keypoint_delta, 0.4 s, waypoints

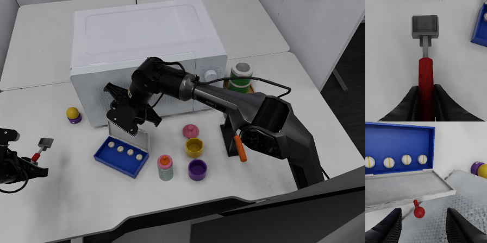R -154 619 477, -39 90 20, -81 -44 39, 43. L -389 646 337, 5 84 53, 99 1 -11, 14. Camera 796, 0 80 59, 100 0 0

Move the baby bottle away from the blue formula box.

R546508463485507459493483547 L500500500486500501514500498
